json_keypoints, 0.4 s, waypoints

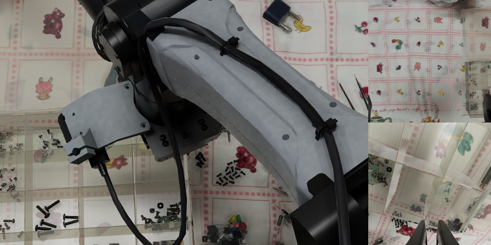R 282 -44 77, 0 1 -100, 93 37 0, 12. L 276 278 294, 45 1 -89, 0 -100 -2, 98. Camera 15 -52 825, 34 -1 -94, -4 -100 0
{"right": {"points": [282.6, -45.1, 197.1, 267.3, -49.5, 77.1, 297.2, -37.7, 77.2]}, "left": {"points": [222.2, 276.2, 401.7, 275.7, 218.8, 293.4, 275.7, 337.0, 295.3]}}

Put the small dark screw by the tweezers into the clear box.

{"right": {"points": [277.1, -106.4, 203.0, 263.2, -114.3, 82.9, 290.8, -96.1, 83.1]}, "left": {"points": [222.3, 276.2, 401.9, 276.0, 218.9, 293.6, 275.9, 337.0, 295.5]}}
